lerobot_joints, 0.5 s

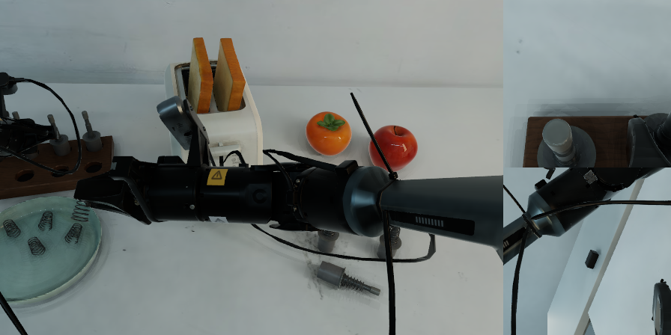R joints 42 122 -83 -61 -43 109, 337 191 175, 16 97 -16, 39 -22 -89, 14. L joints 11 126 -88 -6 8 4, 575 398 52, 72 13 -68, 18 -98 0, 25. Camera 19 29 507, 73 -2 -68, -1 -100 2
{"right_j1.pos": 41.7, "right_j2.pos": 122.3, "right_j3.pos": -83.2, "right_j4.pos": -61.1, "right_j5.pos": -43.1, "right_j6.pos": 108.6, "right_grip.pos": 14, "left_j1.pos": 11.2, "left_j2.pos": 125.6, "left_j3.pos": -87.6, "left_j4.pos": -6.4, "left_j5.pos": 7.6, "left_j6.pos": 3.6, "left_grip.pos": 25}

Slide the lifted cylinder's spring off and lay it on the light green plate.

{"right_j1.pos": 41.7, "right_j2.pos": 122.3, "right_j3.pos": -83.2, "right_j4.pos": -61.1, "right_j5.pos": -43.1, "right_j6.pos": 108.5, "right_grip.pos": 9, "left_j1.pos": 11.3, "left_j2.pos": 124.1, "left_j3.pos": -86.0, "left_j4.pos": -7.2, "left_j5.pos": 7.3, "left_j6.pos": 4.5, "left_grip.pos": 40}
